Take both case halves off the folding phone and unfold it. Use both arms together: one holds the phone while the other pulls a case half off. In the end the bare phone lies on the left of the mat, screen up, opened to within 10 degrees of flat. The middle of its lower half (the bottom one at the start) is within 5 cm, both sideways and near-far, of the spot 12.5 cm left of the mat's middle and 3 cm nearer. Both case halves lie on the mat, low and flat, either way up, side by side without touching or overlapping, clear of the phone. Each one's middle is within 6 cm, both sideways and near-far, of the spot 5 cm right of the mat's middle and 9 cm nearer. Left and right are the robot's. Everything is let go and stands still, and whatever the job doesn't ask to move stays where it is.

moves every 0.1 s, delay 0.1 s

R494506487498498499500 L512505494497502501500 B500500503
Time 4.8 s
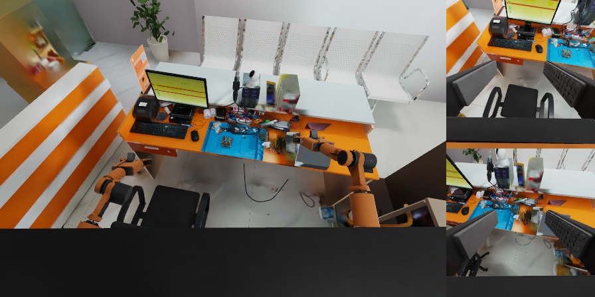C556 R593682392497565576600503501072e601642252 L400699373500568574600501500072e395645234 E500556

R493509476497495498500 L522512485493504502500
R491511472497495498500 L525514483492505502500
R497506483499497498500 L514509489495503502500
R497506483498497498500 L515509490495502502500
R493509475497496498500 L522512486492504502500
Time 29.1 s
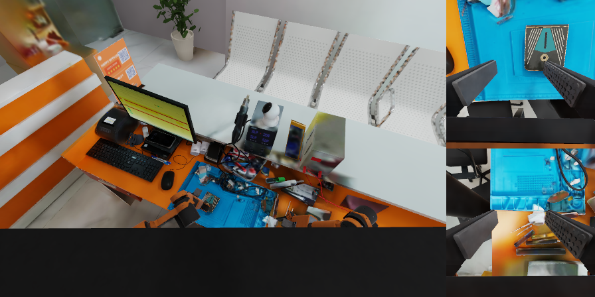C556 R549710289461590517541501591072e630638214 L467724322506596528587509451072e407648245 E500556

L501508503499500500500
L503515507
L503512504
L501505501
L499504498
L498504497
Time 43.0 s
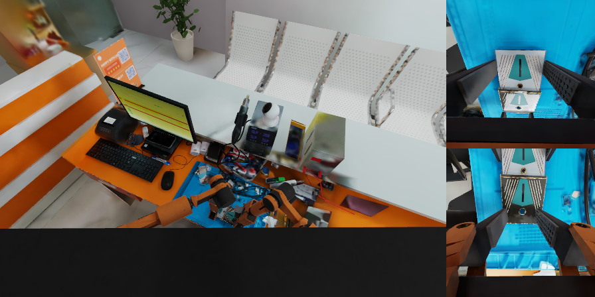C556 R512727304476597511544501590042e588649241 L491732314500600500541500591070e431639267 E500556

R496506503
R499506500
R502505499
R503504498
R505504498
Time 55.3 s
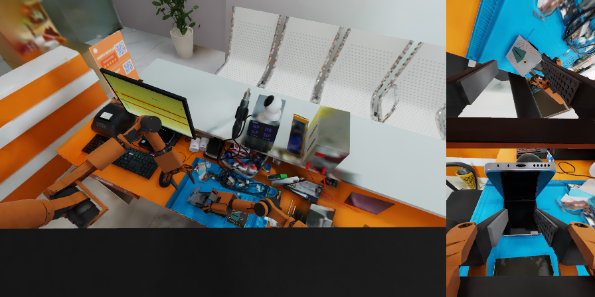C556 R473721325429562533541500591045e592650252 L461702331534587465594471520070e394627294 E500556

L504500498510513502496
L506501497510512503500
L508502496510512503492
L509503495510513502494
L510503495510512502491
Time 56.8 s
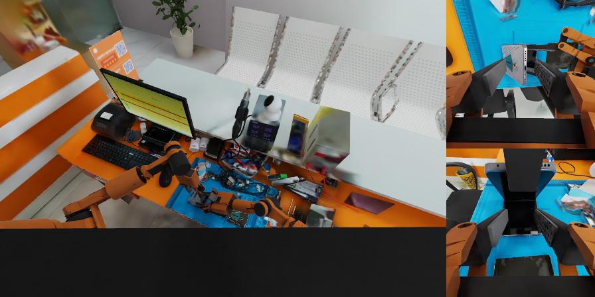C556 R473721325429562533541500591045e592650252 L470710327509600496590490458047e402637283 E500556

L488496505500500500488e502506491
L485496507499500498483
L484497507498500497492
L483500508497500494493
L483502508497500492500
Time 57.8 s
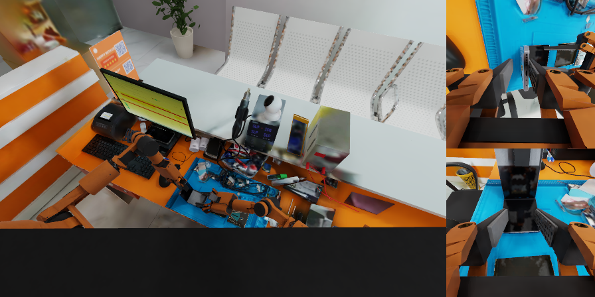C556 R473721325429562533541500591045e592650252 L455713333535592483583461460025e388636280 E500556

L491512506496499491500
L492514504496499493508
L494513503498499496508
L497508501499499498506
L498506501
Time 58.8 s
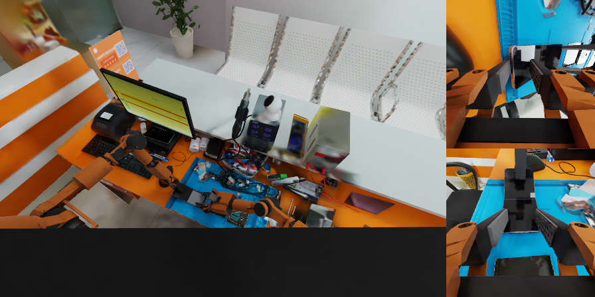C556 R473721325429562533541500591045e592650252 L449721336545587479579451464031e386634282 E500556

L496500502
L496500502
L496500502
L497500502
hold
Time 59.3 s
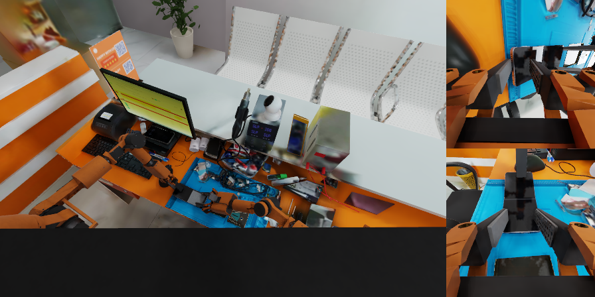C556 R473721325429562533541500591045e592650252 L447721337545587479579451464031e385633283 E500556

hold
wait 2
R502495499 L496492502
R503489498 L492483503
R515481493498499495507 L497475501502500504511
R526473488496499490507 L503469499504501508511
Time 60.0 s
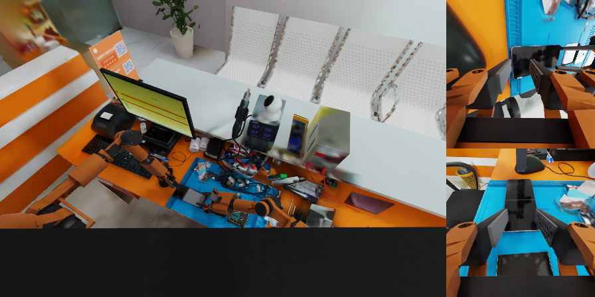C556 R476717323430565530541501591046e594650250 L445714338543588481581453464034e383632283 E500556

R530471488496500489512 L504467498505501509518
R530472488495500489509 L504467497504500509513
R529470488495499489513 L504467498504501509519
R528470488496500489509 L504467498505501509513
R529471487496500489513 L505466499505500509518
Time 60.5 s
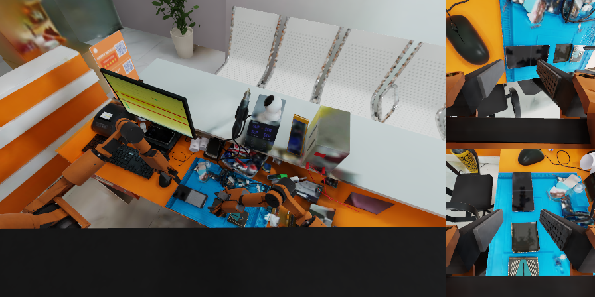C556 R492701315446581523541501591063e597650250 L447696337527596488587471461059e383631285 E500556

R528470488495500489509 L505466498504501510513
R516483494497500494506 L503482500503501505509
R503497500 L501496501
hold
hold
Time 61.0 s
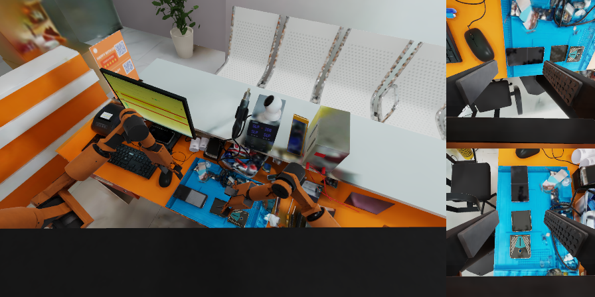C556 R499692314453586521541500591070e597649254 L450686337519598492589479459070e385630288 E500556

hold
L495503486500499502500
L491505472501499503500
L491506470
L490506469500499502500
L489506468501498503500
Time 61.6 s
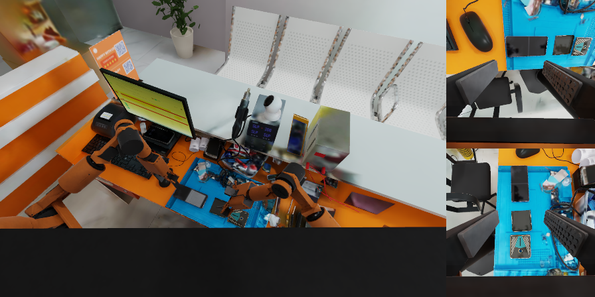C556 R499692314453586521541500591070e597649254 L446688325516598493590483460070e381634280 E500556

L490506470501499503500
L490506469501499502500
L490506468501499502500
L491506470500499503500
L490506470501499503500
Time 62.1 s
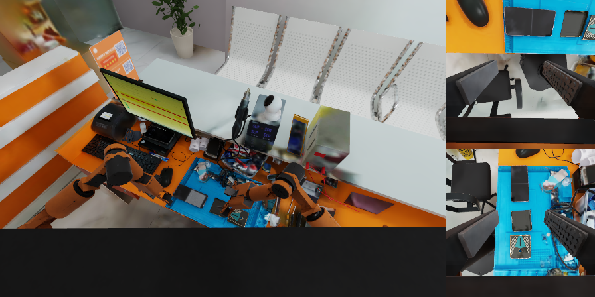C556 R499692314453586521541500591070e597648254 L441691307511599494592488463070e373634270 E500556

Re504476491 L489506467502499502500e437429523
R501497500e504471491 L482505463500500503500e472459486
Re503470491 L488503467501499502500e494485463
R500502500e503470490 L490503465502499502500e497489457
R500506499e503470490 L490501468503499502500e496487455
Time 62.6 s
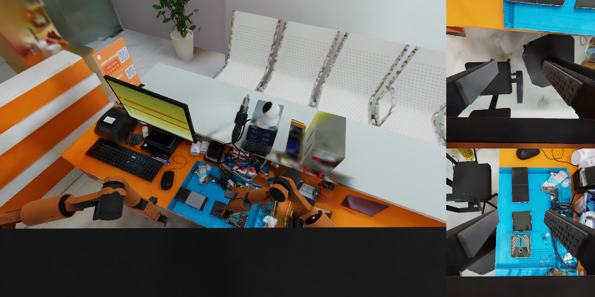C556 R498698319453586521542501591070e597647256 L434703298506600496593493463070e358627274 E500556

R501508500e503472491 L490501467503498501500e496486452
R501508500e502475492 L489502466502498502500e494485454
R501509499 L490502468e496488459
R501510499 L491505469501499502500
R501511500 L490508467
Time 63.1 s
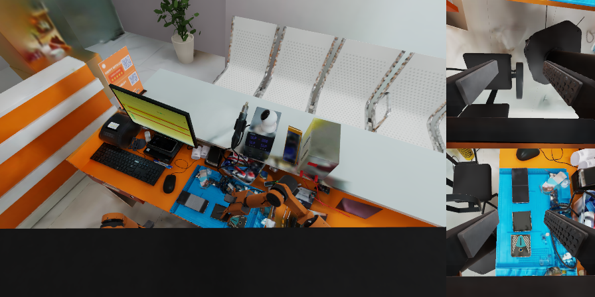C555 R497708317453586521542501591070e596648252 L428715281502600499594498465070e354633253 E500556

R501511500 L492507473501499501500
R500508499 L492510474
R500506500 L491515471500500501500
R500504500 L492513477e503503462
R500503500 L493515479e506503458
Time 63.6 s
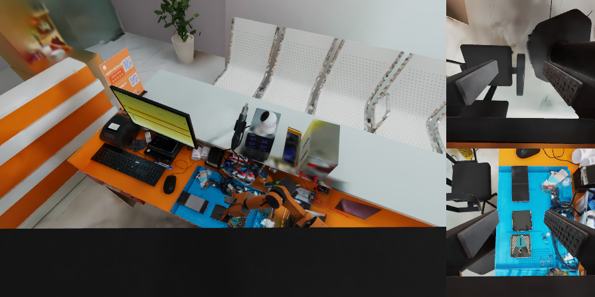C556 R498714316453586521542501591070e597650250 L423725265500600500594500465070e352635235 E500556

L492519475
L493515480
L493516480e505499466
L492520476e509498458
L494516479
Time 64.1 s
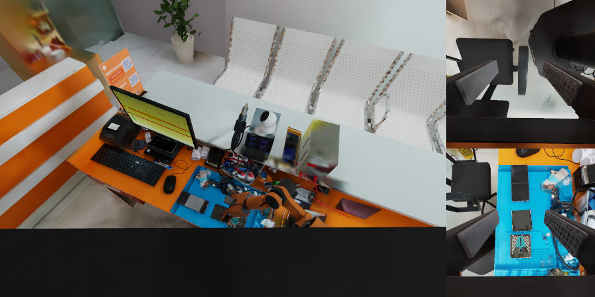C556 R498714316454586521542501591070e597650250 L419736253500600500594500466070e353634218 E500556

L495516478
L492520477e506495472
L493516481e508497472
L493516480
L493520476
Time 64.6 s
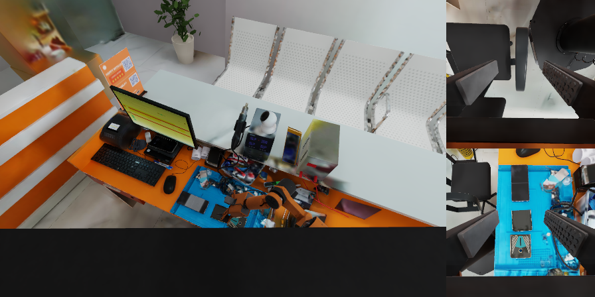C556 R498715316454586521542501591070e597650250 L416745243500600500594500466070e355631205 E500556

L494515481
L493516480e505496483
L492520477e507496481
L494516481
L494516481
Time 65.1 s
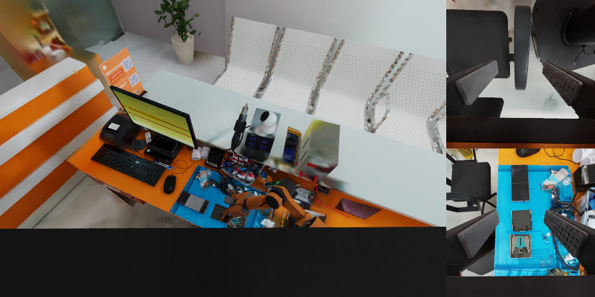C556 R498715316454586521542501591070e597650250 L411755231500600500594500466070e356629198 E500556

L493518479
L494515481
L497507490
L497506492
L497508491
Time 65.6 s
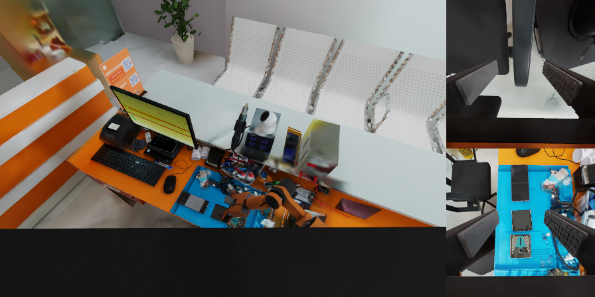C556 R498715316454586521542501591070e597650250 L409762225501600500594500466070e358628195 E500556

L497508491
L497506492
L498504494
L499503495
L499503496
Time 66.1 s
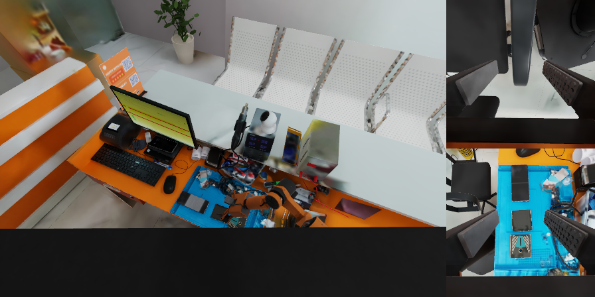C556 R498715316454586521542501591070e597650250 L408765220500600500594500466070e359628193 E500556

L499503497
L499503497
L499502496
L499501497
hold
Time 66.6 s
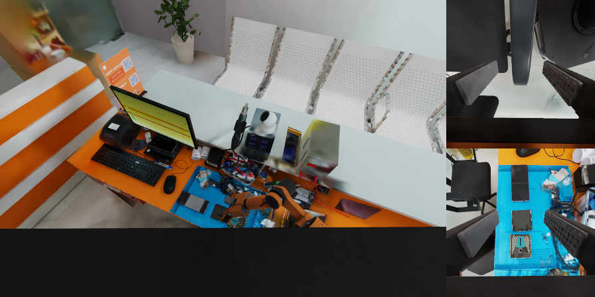C556 R498715316454586521542501591070e597650250 L407767219500600500594500466070e360628193 E500556

hold
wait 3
L501512500
L502524500
L502524501501501501500
L502520502
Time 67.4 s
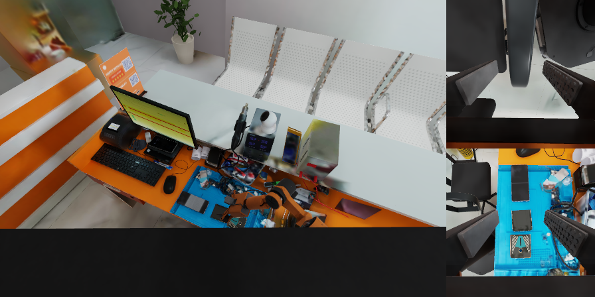C556 R498715316454586521542501591070e597650250 L407775217499600500594501465070e363631194 E500556

L501517500
L500508502
L500506501
L500508500
L500508500
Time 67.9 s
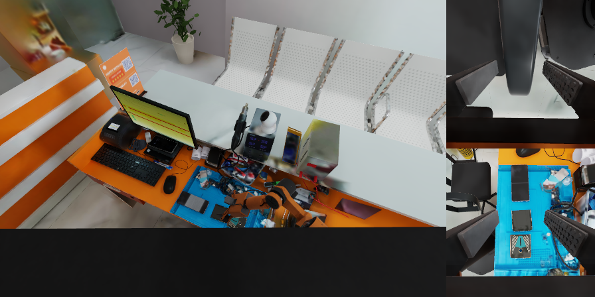C556 R498715316454586521542500591070e597650250 L407781217499600500594501465070e368634195 E500556

L501504501
L501503501
L500504500
L500504500
L500504500
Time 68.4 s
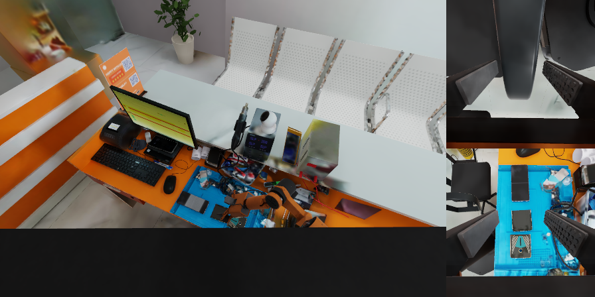C556 R498715316454586521542500591070e597650250 L407784218499600500594501465070e370636196 E500556

L500504501
L500504501
L500502500500500500491
L500500500500500500491
L500499500500500500482
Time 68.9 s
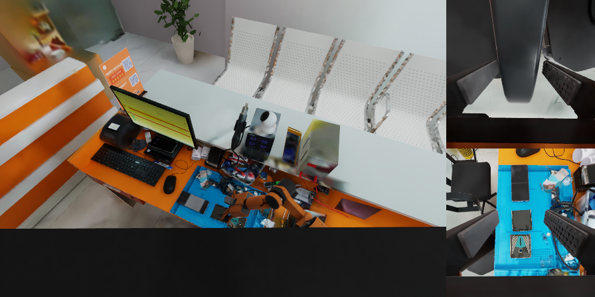C556 R498715316454586521542500591070e597650250 L407785218499600500594501465063e372636197 E500556

L500499500500500500482
L500500500500500500482
L500500500500500500482
L500499500500500500482
L500499500500500500482
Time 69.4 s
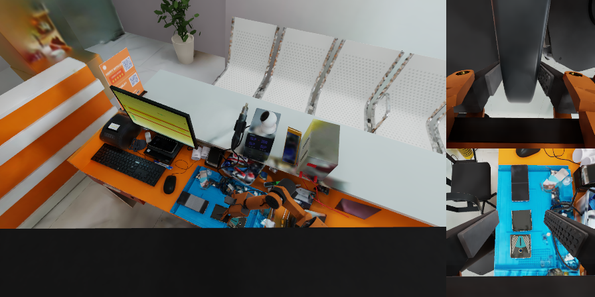C556 R498715316454586521542500591070e597650250 L407785218499600500594501465044e372636197 E500556

L500499500500500500491
L500499500500500500491
L500500500500500500491
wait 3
L500499498
L500499496500501500490
L500499495
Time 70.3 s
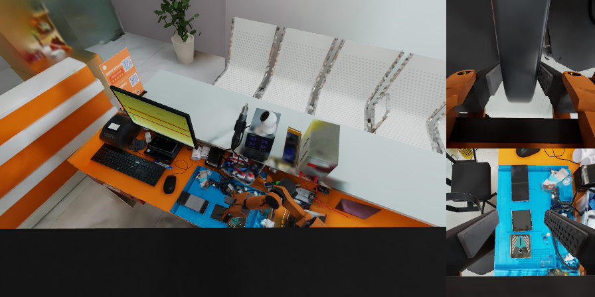C556 R498715316454586521542500591070e597650250 L407785218499600501594501465044e372636196 E500556

L500499495
L500499495500501500490
L500500494500502500490
L500500494
L500499494500502500490
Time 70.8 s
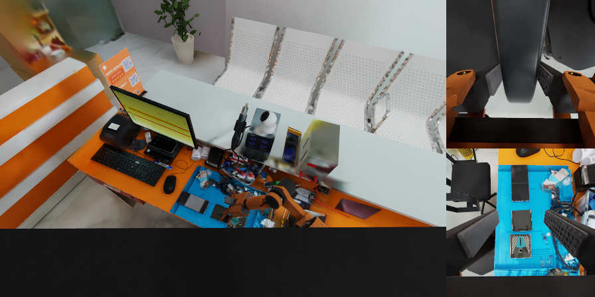C556 R498715316454586521542500591070e597650250 L407785216499600501593501463044e372636195 E500556

L500499494
L500499494
L500500497
L500500497500501500490
L500499495
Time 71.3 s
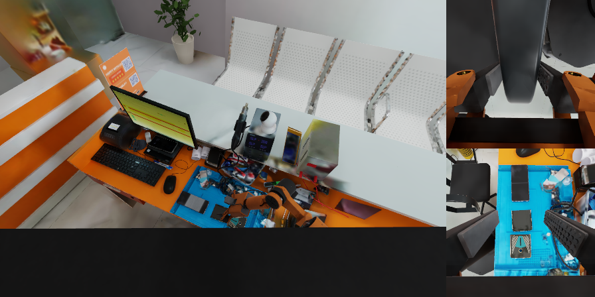C556 R498715316454586521542500591070e597650250 L407785214499600501592501462044e372635194 E500556

L500499496
L500499496499501500490
L500499495
L499500497
hold
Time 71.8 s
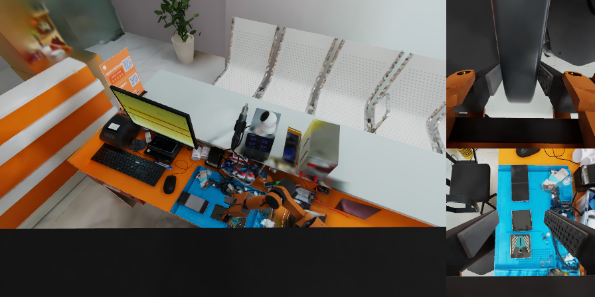C556 R498715316454586521542500591070e597650250 L407785213499600501592501460044e372635194 E500556

hold
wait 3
L499499497500501500490
L499499495
L499499494
L499499494500501500490
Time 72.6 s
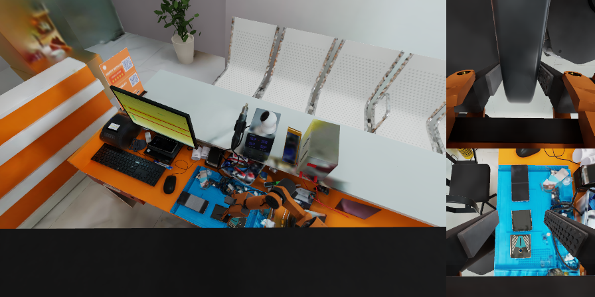C556 R498715316454586521542500591070e597650250 L407785211499600501591501459044e372635193 E500556

L498500495
L498500495
L499499495500501500490
L499499494
L499500496
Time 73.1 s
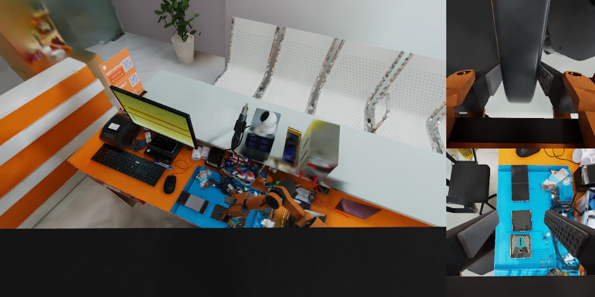C556 R498715316454586521542500591070e597650250 L407785208500600501590501457044e373634192 E500556

hold
hold
hold
L500499499500500500529
L500499499500500500529
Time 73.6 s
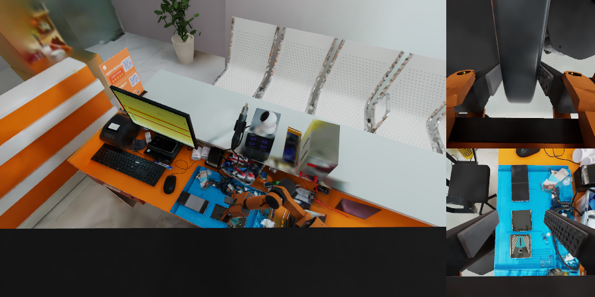C556 R498715316454586521542500591070e597650250 L406785208500600501590501457048e373634191 E500556

L500499499500500500523
L500499501500500500507
hold
hold
hold
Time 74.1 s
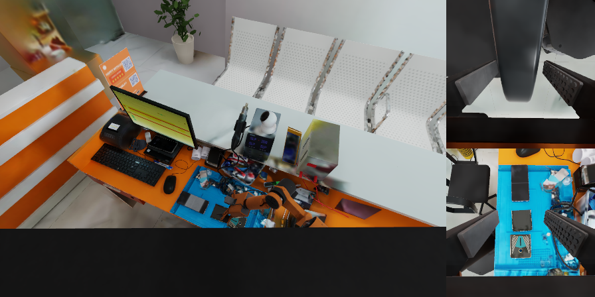C556 R498715316454586521542500591070e597650250 L406785207500600501590501457071e372633191 E500556

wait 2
L500493500
L501487501
L501484501
L500483501
L501480503
L502478505
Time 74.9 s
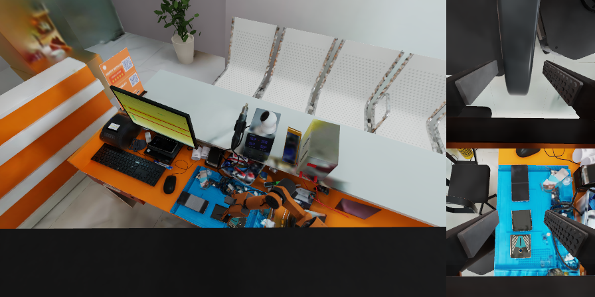C556 R498715316454586521542500591070e597650250 L408777209500600501591501458071e367630189 E500556

L502473508
L503470509
L505466513
L505463515
L506462516
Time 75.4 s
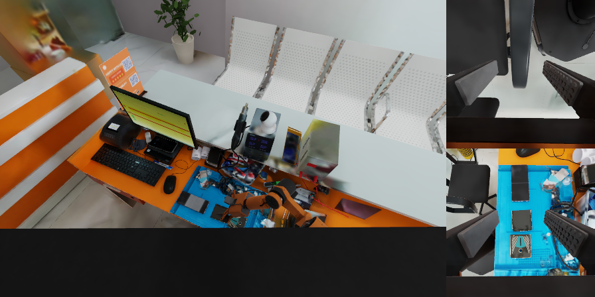C556 R498715316454586521542500591070e597650250 L410760215500600501591501458071e359625189 E500556

L505462515
L503479508
L501495501e502498496
Le503499496
hold
